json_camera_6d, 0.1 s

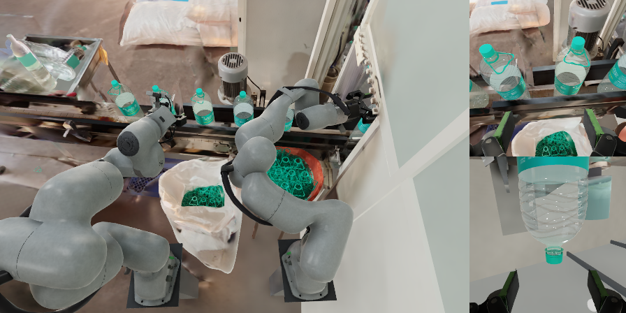R 575 -213 1065, 95 -23 22, -31 -84 44, 87. L -248 -169 1056, 15 -40 90, 98 14 -10, 88. Camera 1182, -1 -50 -86
{"right": {"position": [0.575, -0.213, 1.065], "rotation": [-0.081, 0.486, 0.870, -0.310, -0.842, 0.441], "gripper": 0.087}, "left": {"position": [-0.248, -0.169, 1.056], "rotation": [0.089, -0.904, -0.418, 0.984, 0.144, -0.103], "gripper": 0.088}}

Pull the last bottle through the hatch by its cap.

{"right": {"position": [0.577, -0.214, 1.066], "rotation": [-0.086, 0.485, 0.870, -0.309, -0.844, 0.439], "gripper": 0.085}, "left": {"position": [-0.248, -0.169, 1.056], "rotation": [0.089, -0.905, -0.416, 0.984, 0.144, -0.103], "gripper": 0.087}}
